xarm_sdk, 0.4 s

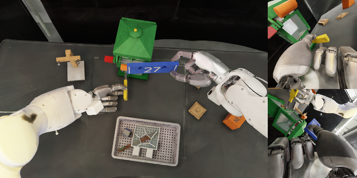R 524 -100 253, 0 88 -48, -100 1 0, 8, tips -43 -85 194, -41 -100 193, -25 -77 96, -5 -80 91, 13 -87 82. L 510 47 71, 25 -97 3, -17 -7 -98, 24, tips -44 79 195, -44 112 195, -25 77 98, -4 79 93, 14 85 83. Camera 237 13 950, 30 0 -95, 1 -100 0
right.set_servo_cartesian([524.0, -100.0, 252.8, 179.6, 61.2, -90.8])
right.set_gripper_position(73)
right.move_thumb(-42.7, -84.8, 194.1)
right.move_index(-41.4, -99.7, 193.1)
right.move_middle(-25.5, -77.4, 96.4)
right.move_ring(-5.3, -80.4, 90.7)
right.move_little(12.8, -86.6, 81.5)
left.set_servo_cartesian([510.5, 47.1, 71.2, -88.3, -10.5, -165.8])
left.set_gripper_position(216)
left.move_thumb(-44.2, 78.6, 194.7)
left.move_index(-43.7, 112.0, 195.1)
left.move_middle(-25.3, 77.1, 97.9)
left.move_ring(-4.0, 78.9, 93.2)
left.move_little(14.3, 84.8, 82.5)

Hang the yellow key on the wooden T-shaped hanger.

right.set_servo_cartesian([524.0, -99.9, 252.8, 179.6, 61.3, -90.9])
right.set_gripper_position(0)
right.move_thumb(-42.8, -84.6, 194.2)
right.move_ring(-5.2, -80.3, 90.8)
left.set_servo_cartesian([523.6, 112.2, 81.0, -84.7, -25.1, -137.4])
left.set_gripper_position(76)
left.move_thumb(-44.3, 78.3, 194.8)
left.move_index(-43.6, 111.7, 195.0)
left.move_middle(-25.3, 77.0, 98.0)
left.move_ring(-4.1, 79.0, 93.1)
